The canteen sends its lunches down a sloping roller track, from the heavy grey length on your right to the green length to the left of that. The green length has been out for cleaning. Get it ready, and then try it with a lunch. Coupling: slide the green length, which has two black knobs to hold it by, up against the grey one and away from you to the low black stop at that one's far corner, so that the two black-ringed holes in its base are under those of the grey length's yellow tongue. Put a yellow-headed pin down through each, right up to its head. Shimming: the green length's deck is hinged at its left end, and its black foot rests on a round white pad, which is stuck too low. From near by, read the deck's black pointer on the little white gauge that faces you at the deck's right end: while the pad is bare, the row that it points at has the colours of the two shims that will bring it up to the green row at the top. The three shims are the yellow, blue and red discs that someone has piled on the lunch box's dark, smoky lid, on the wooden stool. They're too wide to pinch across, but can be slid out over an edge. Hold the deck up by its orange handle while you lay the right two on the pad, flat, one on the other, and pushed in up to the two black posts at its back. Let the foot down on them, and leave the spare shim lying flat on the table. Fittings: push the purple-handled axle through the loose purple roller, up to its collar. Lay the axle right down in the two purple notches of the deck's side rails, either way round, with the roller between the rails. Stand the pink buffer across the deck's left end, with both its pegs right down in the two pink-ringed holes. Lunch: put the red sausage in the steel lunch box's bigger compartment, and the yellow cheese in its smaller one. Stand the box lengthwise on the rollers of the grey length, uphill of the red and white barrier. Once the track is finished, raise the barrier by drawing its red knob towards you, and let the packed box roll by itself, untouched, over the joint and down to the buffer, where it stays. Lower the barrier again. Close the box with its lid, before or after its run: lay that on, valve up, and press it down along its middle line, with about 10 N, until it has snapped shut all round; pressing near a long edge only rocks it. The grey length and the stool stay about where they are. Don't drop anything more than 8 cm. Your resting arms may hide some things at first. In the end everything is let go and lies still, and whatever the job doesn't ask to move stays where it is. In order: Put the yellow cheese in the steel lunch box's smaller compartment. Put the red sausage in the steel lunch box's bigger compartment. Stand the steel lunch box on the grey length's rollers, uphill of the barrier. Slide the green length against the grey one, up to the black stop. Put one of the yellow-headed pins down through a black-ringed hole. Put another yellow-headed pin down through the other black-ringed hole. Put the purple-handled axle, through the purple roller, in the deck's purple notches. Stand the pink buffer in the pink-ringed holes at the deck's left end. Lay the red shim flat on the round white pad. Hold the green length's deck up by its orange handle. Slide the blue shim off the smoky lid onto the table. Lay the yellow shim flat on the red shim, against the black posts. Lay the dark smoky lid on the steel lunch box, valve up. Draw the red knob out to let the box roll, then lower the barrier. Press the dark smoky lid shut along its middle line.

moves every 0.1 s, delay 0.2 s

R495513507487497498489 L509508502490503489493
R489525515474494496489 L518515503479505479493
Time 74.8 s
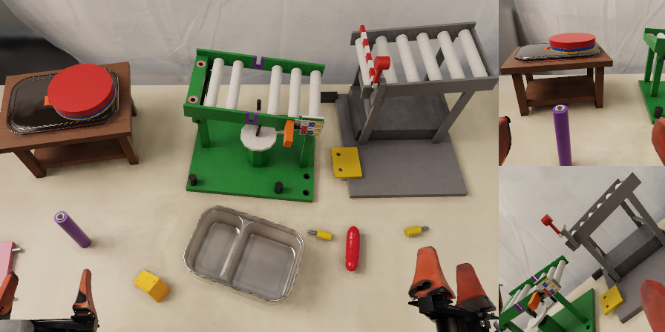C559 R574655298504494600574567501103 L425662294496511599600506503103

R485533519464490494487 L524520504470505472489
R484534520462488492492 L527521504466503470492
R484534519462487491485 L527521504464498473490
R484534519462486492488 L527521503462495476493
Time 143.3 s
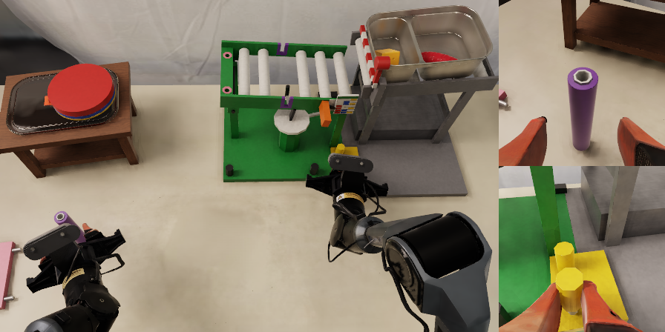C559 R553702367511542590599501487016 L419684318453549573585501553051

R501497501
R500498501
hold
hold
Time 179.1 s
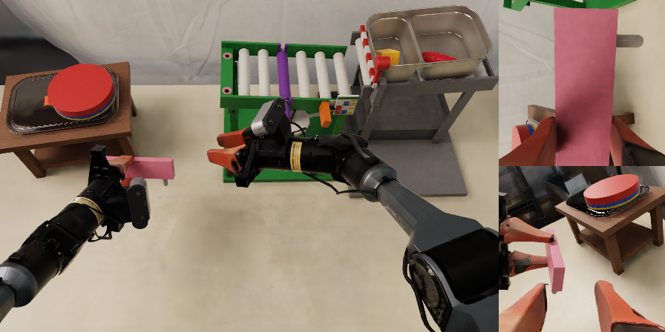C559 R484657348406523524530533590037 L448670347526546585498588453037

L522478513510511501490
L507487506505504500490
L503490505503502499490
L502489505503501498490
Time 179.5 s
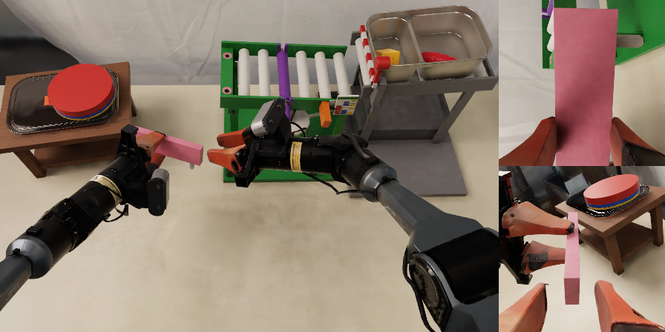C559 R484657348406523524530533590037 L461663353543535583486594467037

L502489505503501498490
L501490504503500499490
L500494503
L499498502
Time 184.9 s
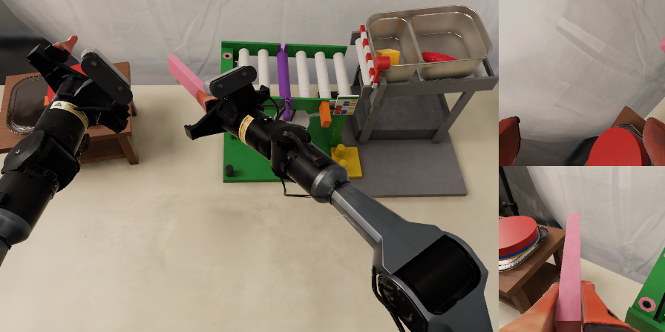C559 R480648374441528576581511558014 L438626371497526596560577481089

R527518551503546502490 L466537546498459467500
R521530536502532502490 L473551537500459469500
R515537520500518501490 L477559529501459473500
R507526509500507501490 L481564522505459475500
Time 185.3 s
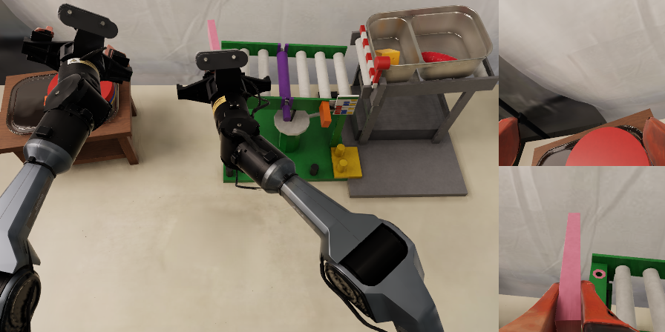C559 R487650391484524596599508514014 L425634389465535587586548515089

R502509505502503500490 L483565520508459477500
R501499502502502499490 L489543511506472486500
R502497502 L494521502503486494500
R502498501 L499503497500495499500
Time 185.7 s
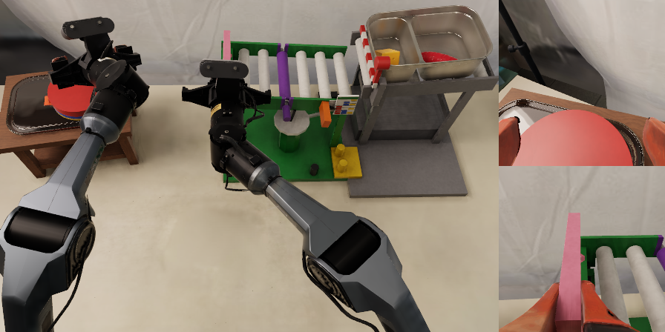C559 R489659394494526596599510504014 L418655398441544568580522555089

R502499501 L502495497
L502497497
L502501497
L502502498
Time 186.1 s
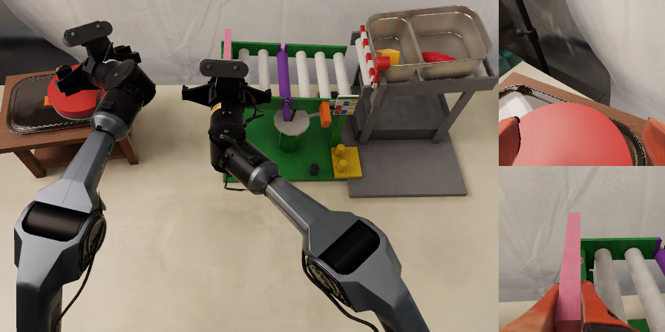C559 R490659395495525597599510503014 L417657399438545564576518562089

L501501499
L501501499
hold
hold
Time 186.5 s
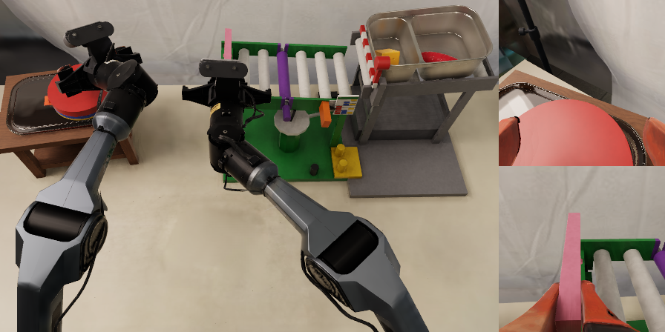C559 R490659395495524597600509503014 L418658399437545563576518562089

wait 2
R500503500
R499506500
R500507500
R499511499
R500513499500500500490
R499513499
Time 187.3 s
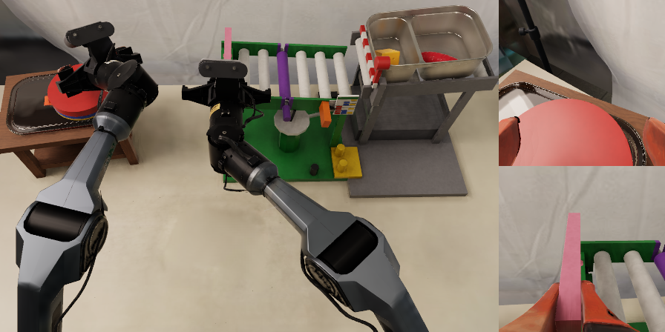C559 R490659395495523597600509503014 L418658398437545563576519562089

R499511499
R499508499
R500507499
R500507500
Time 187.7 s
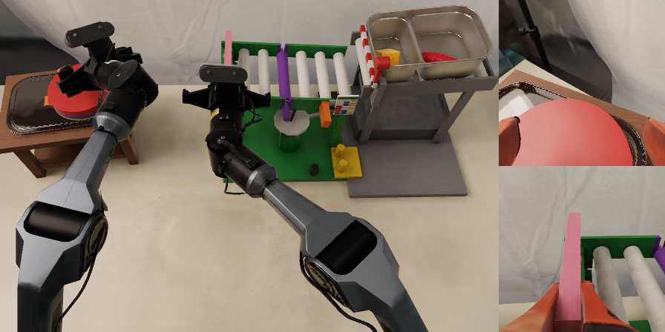C559 R490661395496522597600509502014 L418658398437545563576519562089

R500507500
R500506500
R499505500
R500503500
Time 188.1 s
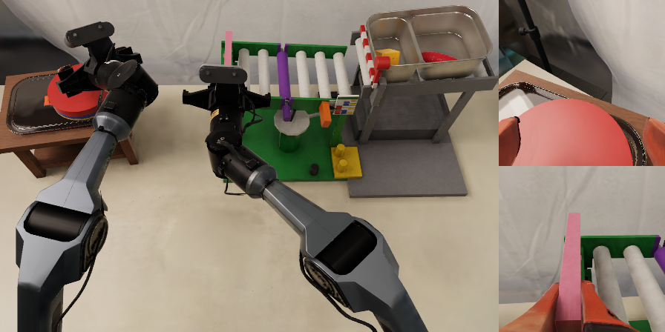C559 R490661394496522597600509502014 L418658398437545563576519562089

hold
hold
hold
hold
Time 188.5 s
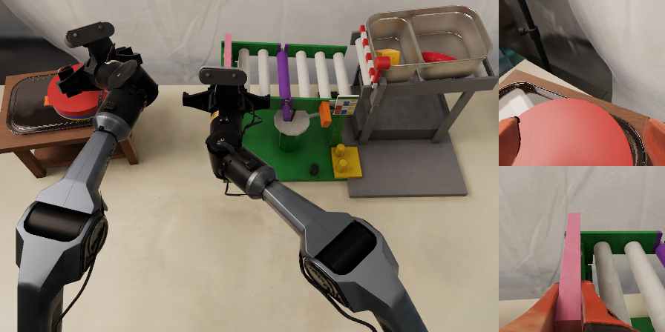C559 R489662394495523597600508503014 L418658398437545563576519562089

R500506500
R499513501
R499511501
R499508500
R499506500
R499506500
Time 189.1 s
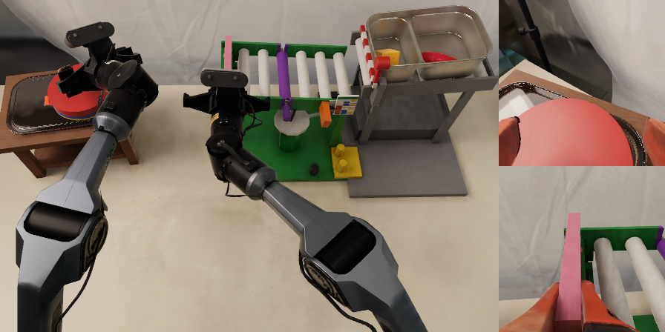C559 R489664394495523597599510503014 L418658398437545563576519562089

R499506500500500498519
R499506500499500498519
R499506500499500498514
R499505500
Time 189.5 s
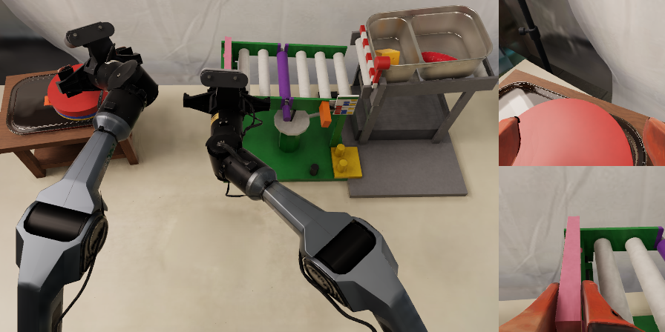C559 R489664395495523597599510503024 L418658398437545563576519562089

R500503500
R500503500
R500503500
R500497482
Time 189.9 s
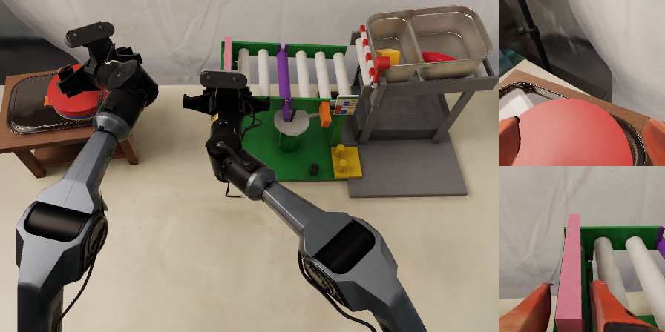C559 R489664395495523597600509503031 L418658398437545563576519562089

R501491464
R512485459493496502511
R521478462487492503510
R535476474483488505507
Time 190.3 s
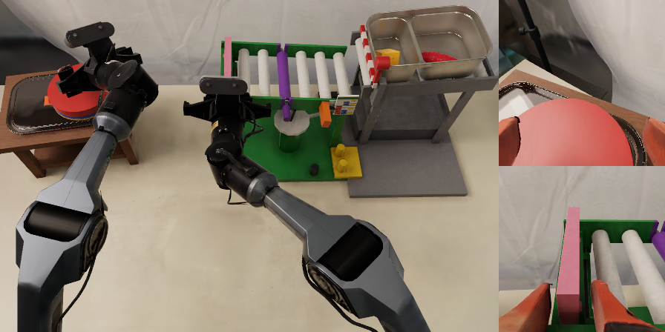C559 R490665388495526597600507504034 L418658398437545563576519562089

R547475482483485508500
R547483486488484510500
R542490487492483512500
R538495487499487513500
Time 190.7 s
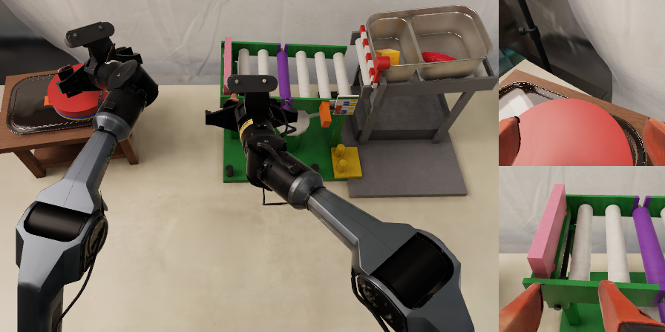C559 R501661379483544588598513513043 L418658398437545563576519562089

R539494487505490513500
R532492489509495512500
R523488493511498508500
R513484497510501505500
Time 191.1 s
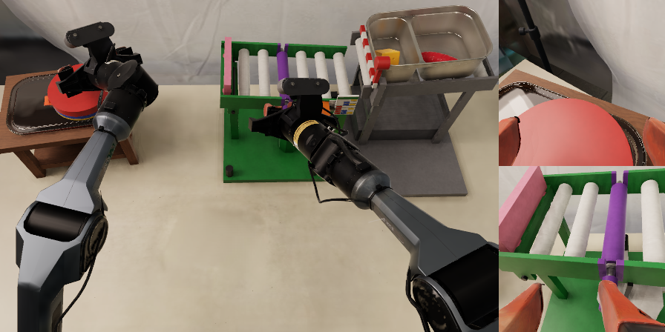C559 R516664374467547582594526523043 L418658398437545563576519562089

R521485497513505505500
R535492494516511501500
R548499492518516497500
R551507492517521487500
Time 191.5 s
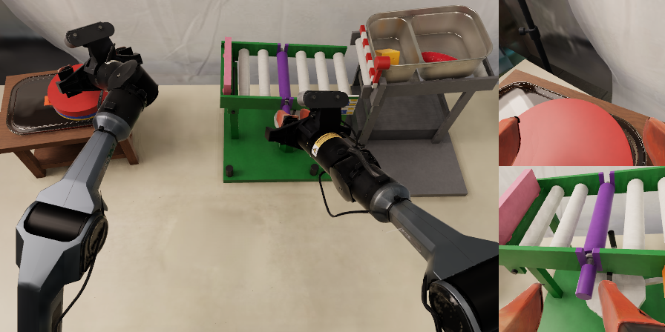C559 R522666372465540585593529524043 L418658398437545563576519562089

R551511493515525482500
R535502496511519485500
R520496499507511492500
R508491501505504497500
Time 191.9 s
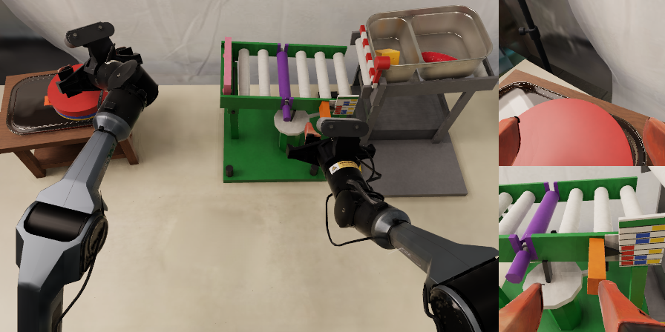C559 R536672369487531594599514508043 L418658398437545563576519562089

R505489501504502499500
R504490501504502500500
R504491501503502500500
R503492500503501500500
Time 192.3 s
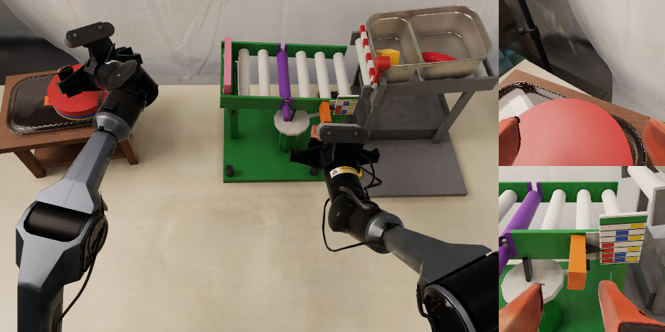C559 R539672369494529596600509504043 L418658398437545563576519562089

R502494500
R501495500
R500496500
R500497500
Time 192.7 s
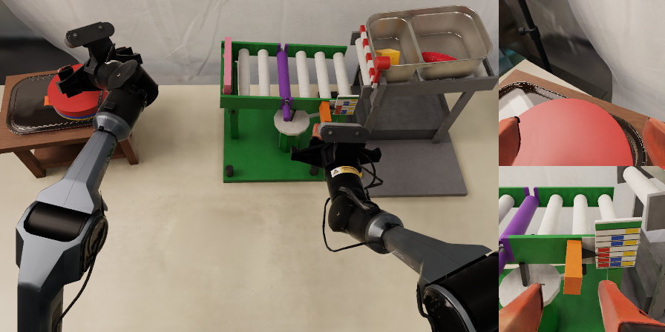C559 R540671369495527596600509503043 L418658398437545563576519562089

hold
hold
hold
hold
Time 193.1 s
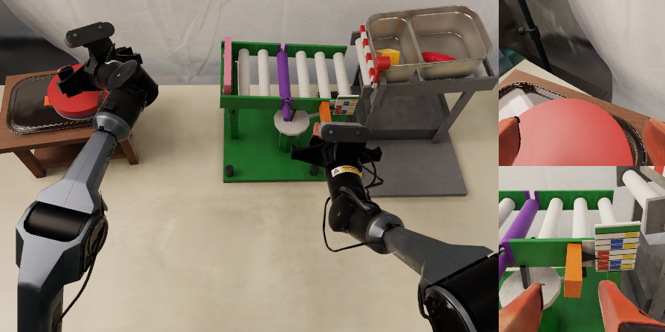C559 R540671369495526596600509503043 L418658398437545563576519562089

R500503509500500500494 L500507499501500499500
R500506517500500500494 L501514498501499498500
R500508523501500501490 L501518497502499497500
R500510525500500501493 L502515499504499497500
R499509523500500501494 L502506501504500498500
R499507521 L502498502504501499500
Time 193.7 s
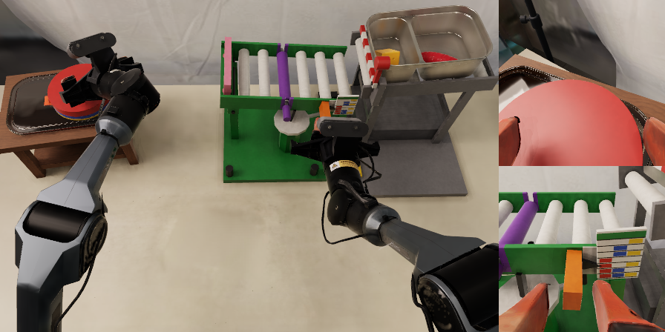C559 R540672374495526597600509503033 L417664397436547561575519564089

R500506513 L502494503504501500500
R500505507 L502493503503501500500
R500505504498500500487 L493493495
R499505503498500500487 L484494488
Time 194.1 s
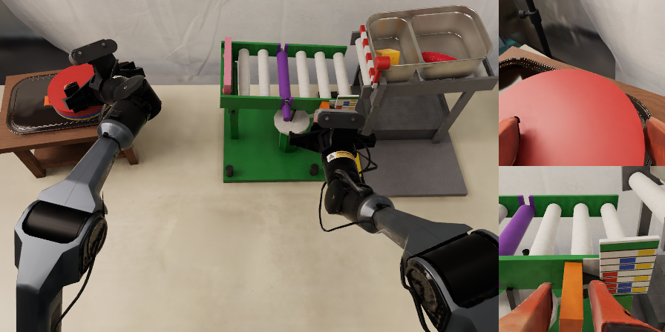C559 R539673379495524597600509503029 L418667396436547561575517564089

R499505503498500500477 L479495483
R500506503498500500483 L472496481
R499506502498500500486 L467497480
R499506502498500500486 L465498479
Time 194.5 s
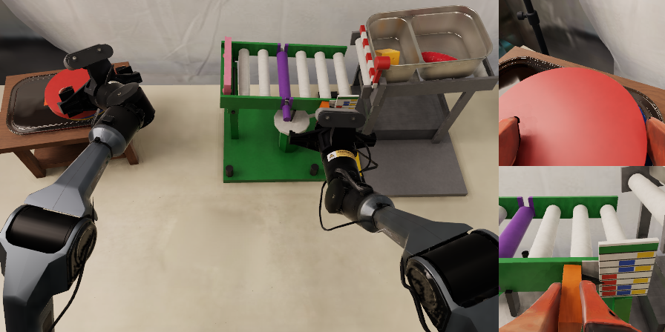C559 R539673379495524597600509503015 L416666393439547564577516562089

R498496502498500494486 L474498486
R496487502498500489490 L484497493
R494479501498500483490 L493482498
R493473500499499478490 L496466500
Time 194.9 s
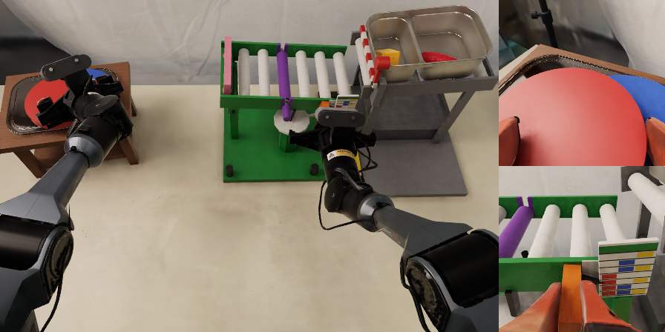C559 R539672380496525597600509502015 L408666387438546564576516563089

R491470500500498476490 L496470492505504488487
R490469500500498476490 L496481482508508475487
R488470500500498476490 L497494476513510464483
R486470500500498475490 L499501475516510459489
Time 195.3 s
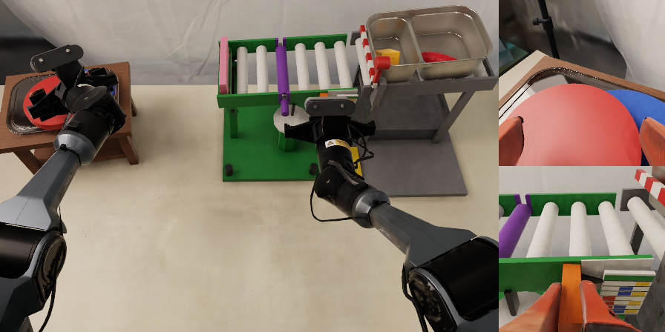C559 R538665380501526596600493501015 L408658385442548566579510561081

R489478500500498481490 L502501475520507457481
R494486500500498486490 L503499475523505456486
R496493500501498490490 L503496474527501456477
R496496500501497492490 L502494473529498457483
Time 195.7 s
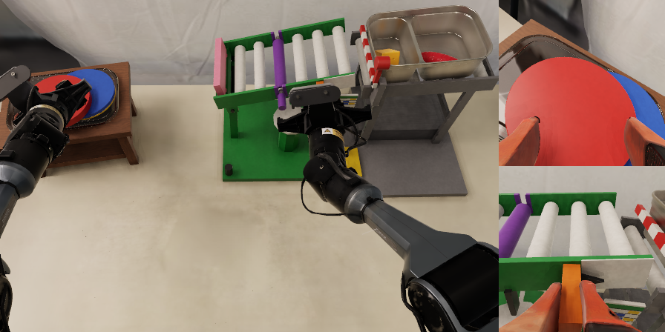C559 R535658380505526596597477501015 L407658375472554579578465552058

R497496500501497493490 L500493474530495458492
R497496500501498493490 L499492474531493459500
R496497500501498493490 L497497481531490462500
R496496500501497493490 L495502487530488464500
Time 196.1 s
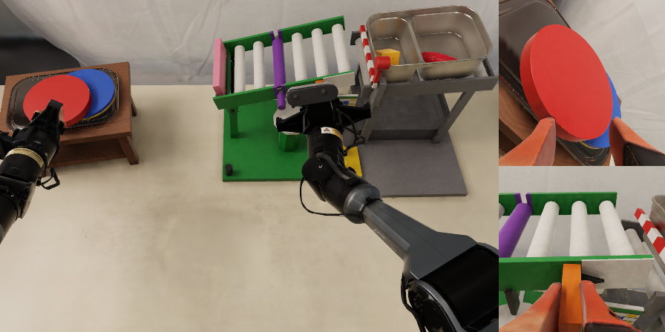C559 R535657380505526596597476501015 L408660365491537592549421536039

R497496500501498493490 L492510496527487471500
R497497500500498494490 L492518501524487475500
R498497500500498494490 L494516505516491485500
R499498501500499495490 L494511506510494493500
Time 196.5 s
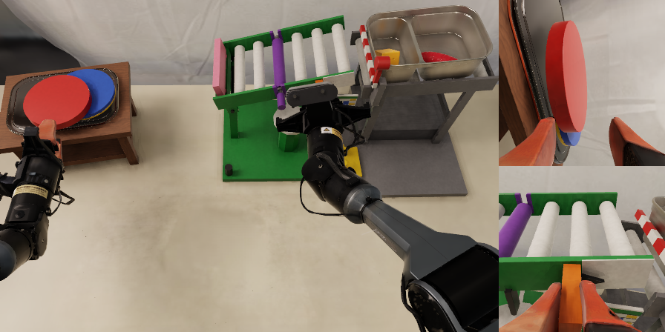C559 R535657380505526596597474502015 L407663361488511599511401512039

R499500500500499497490 L495503504505497498500
L497500502503498500500
R500503500 L497498502
R500502500 L497498502
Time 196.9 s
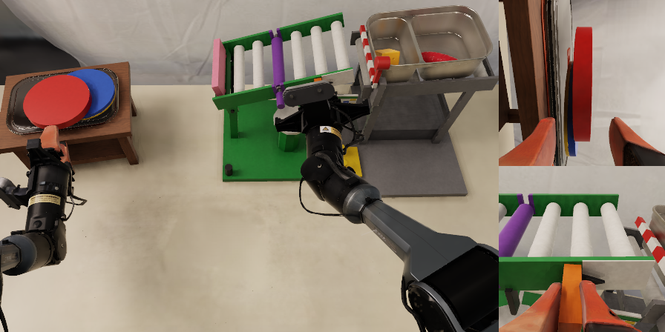C559 R534655380505525597596471503015 L407667362483503599502400503039

R500502500 L497498501
R500502500 L497498501
R500502500 L497498501
R500502500 L498498501
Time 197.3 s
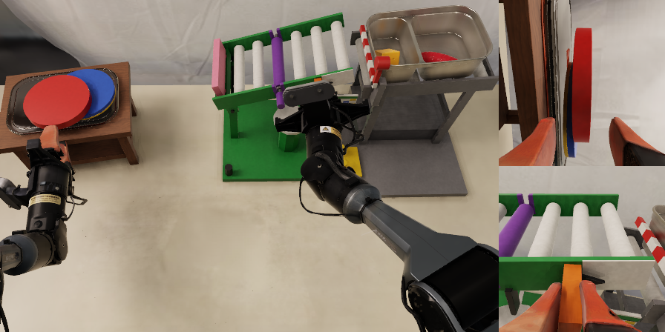C559 R534655380505525597596471503015 L406667362482502598501400502039

R500502500
R500502500
R500502500
R500502500
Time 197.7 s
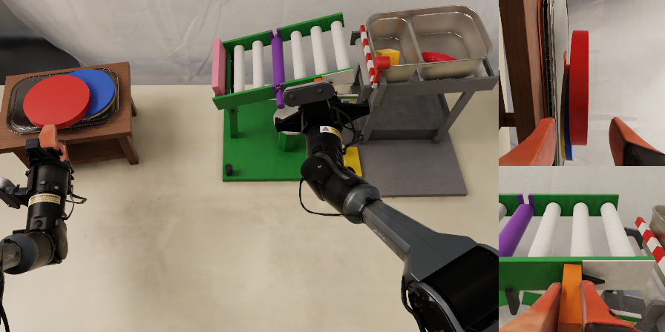C559 R534655380505525597596471503015 L406667362482501598502400501039

R500502500 L499500508
R500502500 L498500514
R500502500 L498501516
R500502500 L498503514
R500502500 L498504511
R500502500 L499504510
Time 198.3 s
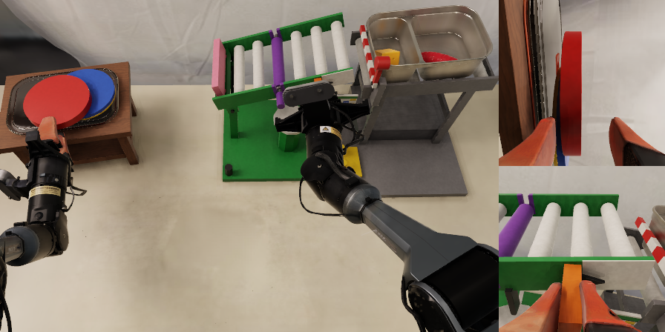C559 R534655380505525597596471503015 L405666366482499598502400499039

R500502500 L499504509
R500502500 L499504509
R500502500 L499504507
R500502500 L499506504
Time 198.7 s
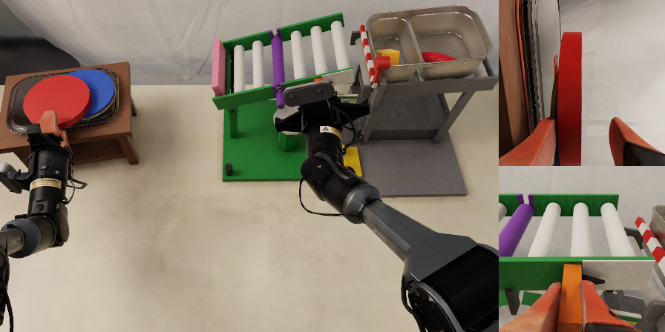C559 R534655380505525597596471503015 L405666370482499598502400499039

R500502500 L500508501
R500502500 L500508500
R500502500 L500505500
R500502500 L500504500499500500480
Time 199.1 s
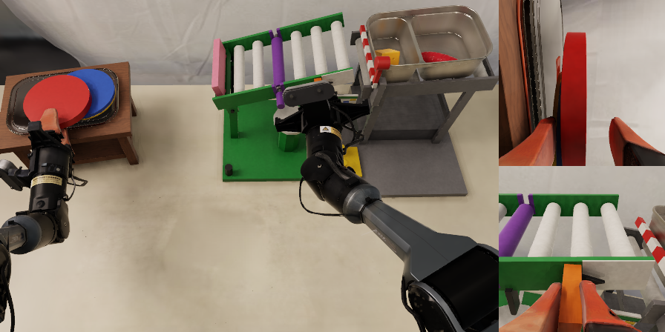C559 R534655380505525597596471503015 L404666371482500598502400500039

R500502500 L500504500499501500480
R500502500 L500503500499500500490
R500502500
R500502500
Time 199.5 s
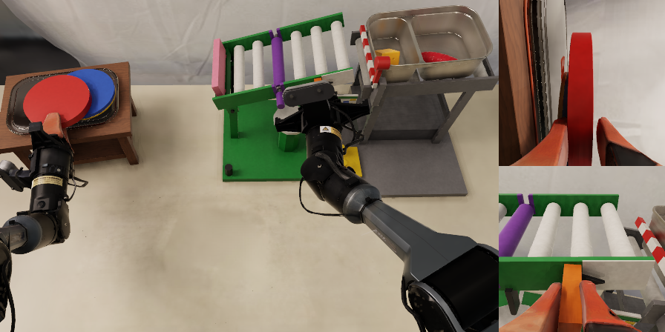C559 R534655380505525597596471503015 L404667371482500598502400501020

R500502500
R500502500 L500501499499500500481
R500502500 L500501499499500500481
R500502500 L500501499500500500485
R500502500 L500501500500501500485
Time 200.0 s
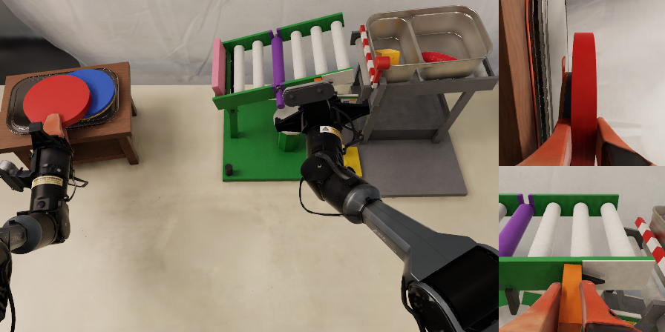C559 R534655380505525597596471503015 L404667371482501598502400501016

R500502500 L500500500500501500485
R500502500
R500502500
R500502500
R500502500
R500502500
R500502500
R500502500
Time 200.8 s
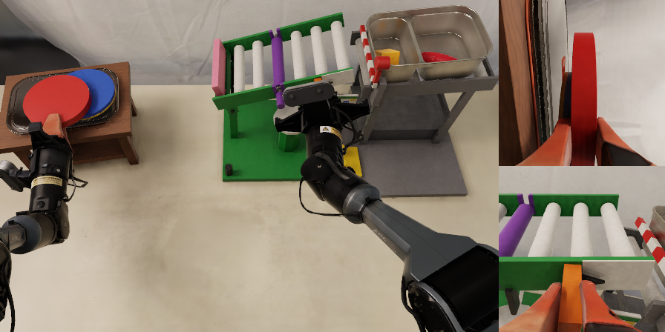C559 R534655380505525597596471503015 L404667371482501598502400501016

R500502500
R500502500 L503491487
R500502500 L505482475499500500490
R500502500 L509480465
R500502500 L512478462501501500490
R500503500 L514477461503502500490
